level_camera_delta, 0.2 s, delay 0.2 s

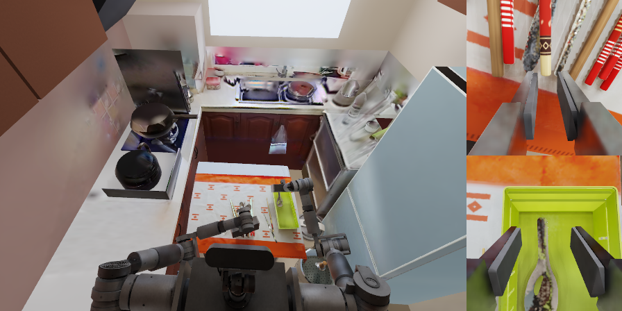R 305 1182 755, -1 87 50, 100 0 2, 36. L 67 1234 479, 5 100 1, 95 -5 32, 14. Camera 1261, 0 75 66, 100 0 0

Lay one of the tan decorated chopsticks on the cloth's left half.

R500500500500500500501 L494500517500500500495
